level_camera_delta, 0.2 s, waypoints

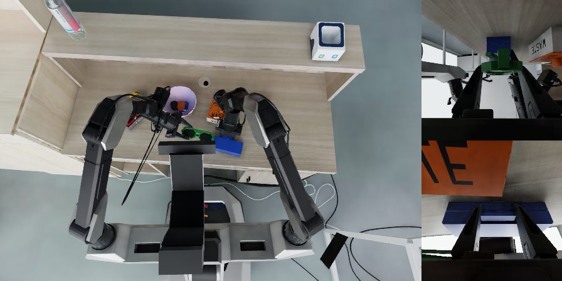R 62 970 325, -6 97 -23, 97 0 -25, 44. L -104 913 324, 69 70 -17, 26 -1 97, 46. Camera 1002, -1 95 30, 100 1 0

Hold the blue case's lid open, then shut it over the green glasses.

R497479488500500500498 L500500500500500500454
